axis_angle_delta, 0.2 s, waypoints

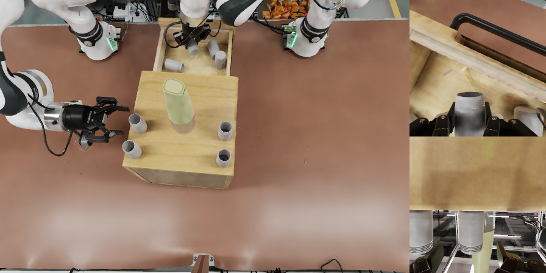R 564 -213 381, 8 100 1, -100 8 -3, 76. L 187 -33 260, -19 -12 -97, -33 94 -5, 41. Camera 854 37 1046, -34 -2 -94, 0 100 -2

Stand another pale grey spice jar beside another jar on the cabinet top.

right position: -0.6 -2.3 1.3; rotation: -0.47 -0.43 0.77 10.4; gripper: 7.6
left position: 1.5 0.7 5.0; rotation: -0.48 0.81 0.34 10.4; gripper: 0.1
